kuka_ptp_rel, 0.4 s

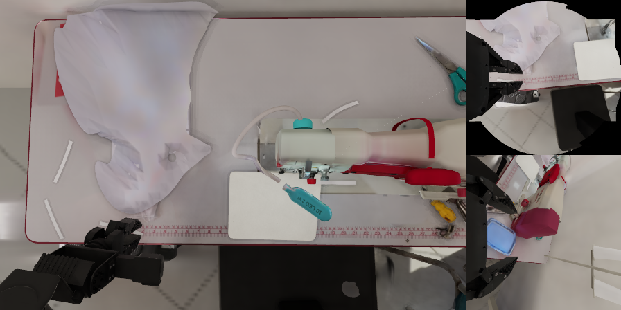R joints 50 -15 -60 -138 -24 38 57, 262 -441 204, 74 32 -59, 38 -92 -2, 108. L joints -72 114 -114 -130 -11 9 -40, 192 430 59, 14 -12 -98, -98 9 -15, 21. Camera 301 194 850, 7 3 -100, 1 -100 -3

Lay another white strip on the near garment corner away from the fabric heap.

L: PTP_REL {A1 0.48, A2 0.15, A3 0.91, A4 2.06, A5 -1.52, A6 -2.84, A7 -0.43}
L: GRIP(22.0)
